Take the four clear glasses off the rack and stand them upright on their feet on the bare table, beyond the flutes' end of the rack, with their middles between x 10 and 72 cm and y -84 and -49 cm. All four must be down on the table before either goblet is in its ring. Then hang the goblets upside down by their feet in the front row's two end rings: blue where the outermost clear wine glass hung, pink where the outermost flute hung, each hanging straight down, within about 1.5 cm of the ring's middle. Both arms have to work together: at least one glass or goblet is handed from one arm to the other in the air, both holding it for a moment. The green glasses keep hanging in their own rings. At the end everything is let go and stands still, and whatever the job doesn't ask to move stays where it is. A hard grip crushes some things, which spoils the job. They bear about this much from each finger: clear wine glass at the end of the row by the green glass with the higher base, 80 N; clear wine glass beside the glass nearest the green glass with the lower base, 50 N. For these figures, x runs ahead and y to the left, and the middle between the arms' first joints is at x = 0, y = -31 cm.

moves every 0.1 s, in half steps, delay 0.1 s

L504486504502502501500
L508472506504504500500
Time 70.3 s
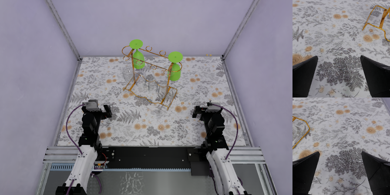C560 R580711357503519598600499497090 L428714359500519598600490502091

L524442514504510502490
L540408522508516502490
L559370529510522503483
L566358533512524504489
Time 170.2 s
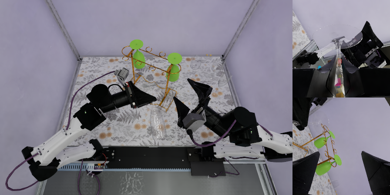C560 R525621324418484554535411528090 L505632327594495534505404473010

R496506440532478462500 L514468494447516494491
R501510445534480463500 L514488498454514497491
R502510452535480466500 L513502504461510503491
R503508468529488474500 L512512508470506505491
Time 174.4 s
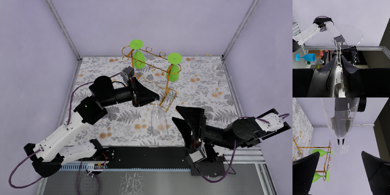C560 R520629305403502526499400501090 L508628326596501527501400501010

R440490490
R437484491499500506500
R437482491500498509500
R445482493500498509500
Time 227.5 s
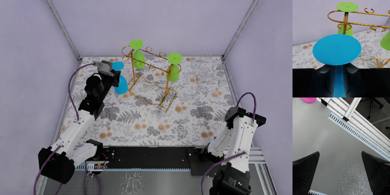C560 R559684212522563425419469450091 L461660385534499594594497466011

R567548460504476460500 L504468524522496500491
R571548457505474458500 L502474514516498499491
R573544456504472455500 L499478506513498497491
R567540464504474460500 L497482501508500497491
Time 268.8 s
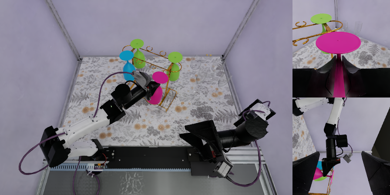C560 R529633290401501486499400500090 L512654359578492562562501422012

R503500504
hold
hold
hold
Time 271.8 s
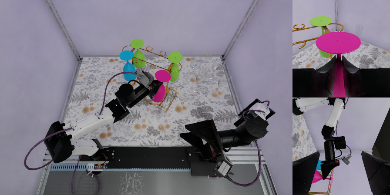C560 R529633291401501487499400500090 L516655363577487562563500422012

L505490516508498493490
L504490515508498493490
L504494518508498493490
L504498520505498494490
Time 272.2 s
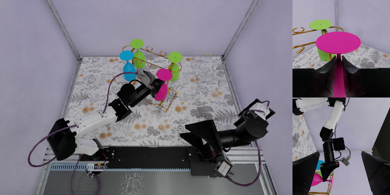C560 R529633291401501487499400500090 L518655364577483562563500422012

L503498521505496494490
L498496517505496494490
L496496513504496496490
L492494512
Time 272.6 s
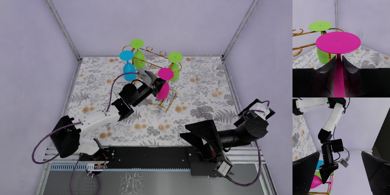C560 R529633291401501487499400500090 L519655366576480562563500422012

L491496509
L491500509
L491502509
L491502509
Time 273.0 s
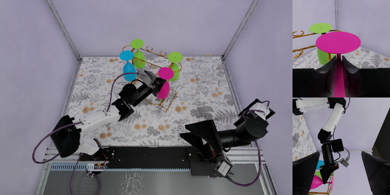C560 R529633291401501487499400500090 L519654366576479561563500422012

L491504509
L491504509
L495504506
L496500503
L498500504
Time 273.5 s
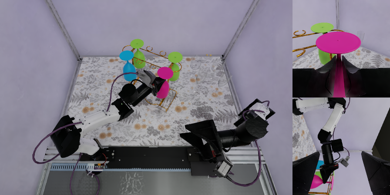C560 R529633291401501487499400500090 L518654367575479562564500423012

L498500504
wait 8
L498500504
L496500507
L496500507
hold
hold
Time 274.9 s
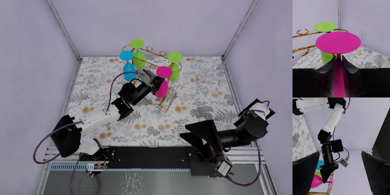C560 R529633291401501487499400500090 L517655369574480564565500424012

L502496496
L502496496
L502496496
L502496496
L502496496
L502496496
L502496496
L502496496
L502498496
L502498496
hold
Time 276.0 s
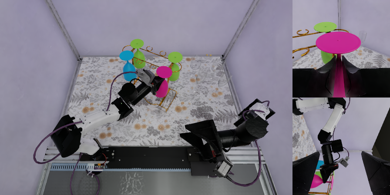C560 R529633291401501487499400500090 L517655368575479563565500424012

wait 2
L506498501504500497490
L510498503504500496490
L513500509505500494490
L515504510505500494490
L514504512505500494490
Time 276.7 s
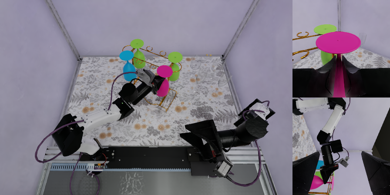C560 R529633291401501487499400500090 L519655370574476563565500424012

L513500511506500492490
L511498510506500492490
L510498512506498492490
L507498508505498494490
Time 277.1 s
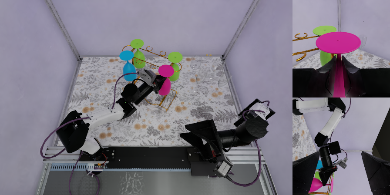C560 R529633291401501487499400500090 L521655371573472562565500424012

L504496506504498496490
L501496503
hold
hold
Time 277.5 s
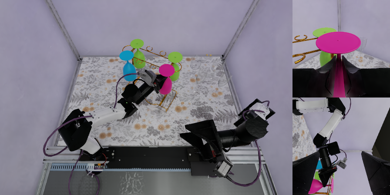C560 R529633291401501487499400500090 L521654372573469561565500424012

L501504503
L501506503
L501506503
L501506503
L501506503
L501504503
L499504502
L499504502
hold
L499504502
L499504502
L499504502
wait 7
L499514502495500506490
L497524501490500511490
L497528501489500513490
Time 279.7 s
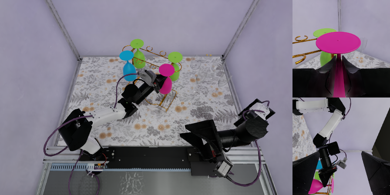C560 R529633291401501487499400500090 L521655372573470562565500424012

L497528501489500513490
L496518500491500509490
L496518498491500509490
L496518498491500509490
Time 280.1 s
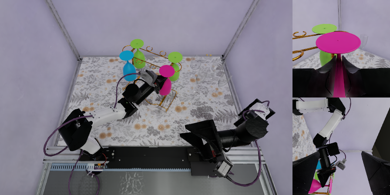C560 R529633291401501487499400500090 L521657372573473563565500424012

L495518497491500509490
L495518497491500509530
L496516498491500509530
L495514497494500508527
L495504497496500504500
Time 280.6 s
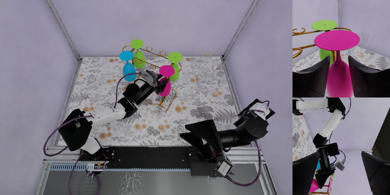C560 R529633291401501487499400500090 L521660372574477563565500424041

L496498496
L494496495
L493496496
L487500489
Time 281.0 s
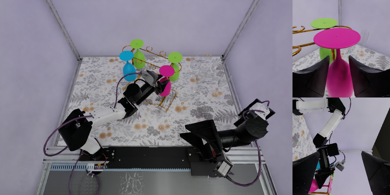C560 R529633291401501487499400500090 L521660373574478564565500424041

L481504484496502503500
L471506477
L465502471
L456498462
L447498458
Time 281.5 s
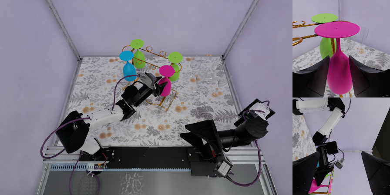C560 R529633291401501487499400500090 L518662369574479564565500424041

L441500453
L443498454497500501500
L453500461
L460502469492500507500
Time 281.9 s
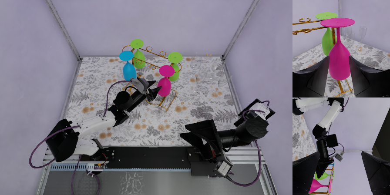C560 R529633291401501487499400500090 L510661362574477563565500424041

L468508475490500511500
L470512479487500512500
L473516482489500513500
L479520485489500513500
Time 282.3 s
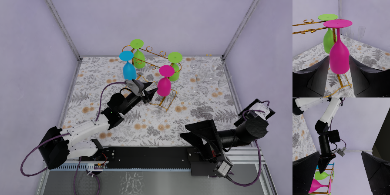C560 R529633291401501487499400500090 L506659359574480564565500424041

L479522488489500513500
L479520488490500511500
L478516487491500509500
L479514488492500507500
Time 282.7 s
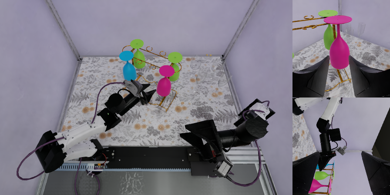C560 R529633291401501487499400500090 L504660357575484564565500424041

L484514492492500507500
L489516495493500505500
L492518498495500506500
L492514498496500504500
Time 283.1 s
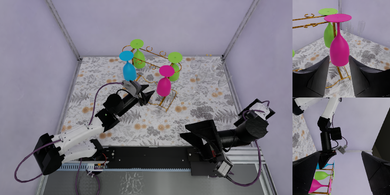C560 R529633291401501487499400500090 L502660356575486565565500424041

L492510498
L492510498
L492510498
L492508498
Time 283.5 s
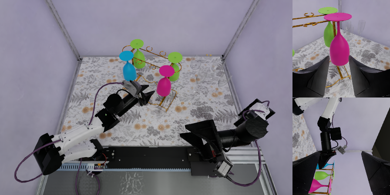C560 R529633291401501487499400500090 L502660356575486565565500424041

L492508498
L492508498
L492508498
L492508498
L494506499
L496506498
L499506497
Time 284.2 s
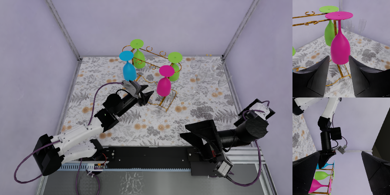C560 R529633291401501487499400500090 L501661356575487565566500425041

L501506498
L501504498
hold
hold
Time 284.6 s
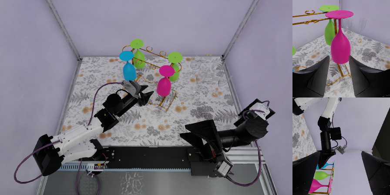C560 R529633291401501487499400500090 L501661356575488565566500425041

hold
hold
hold
hold
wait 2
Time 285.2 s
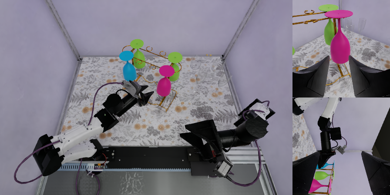C560 R529633291401501487499400500090 L502662356575488565565500424041

hold
hold
hold
hold
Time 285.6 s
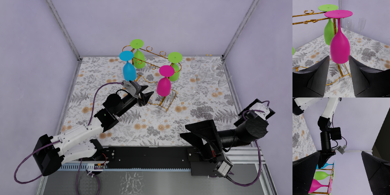C560 R529633291401501487499400500090 L502662356575488565565500424041

hold
hold
hold
hold
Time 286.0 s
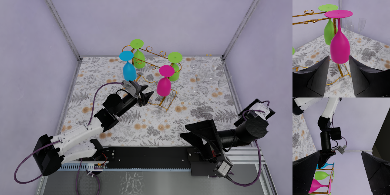C560 R529633291401501487499400500090 L502662356575488565565500424041

done
